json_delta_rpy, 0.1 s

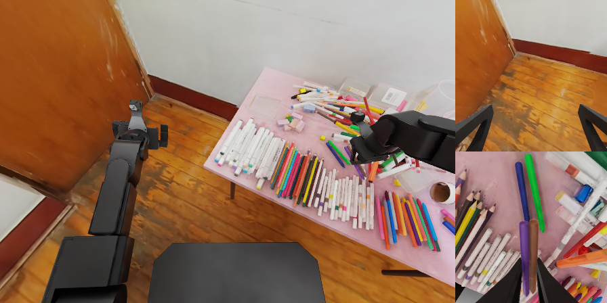R 489 -349 68, 1 0 -100, 21 -98 0, 16. L 604 280 85, 85 10 -52, 2 -99 -16, 99. Base. Camera 218 27 594, 50 0 -87, 0 -100 0

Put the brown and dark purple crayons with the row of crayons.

{"right": {"position": {"x": -11.6, "y": -8.9, "z": -0.2}, "rotation": {"roll": -0.1, "pitch": 0.2, "yaw": -1.5}, "grip": 0.12}}
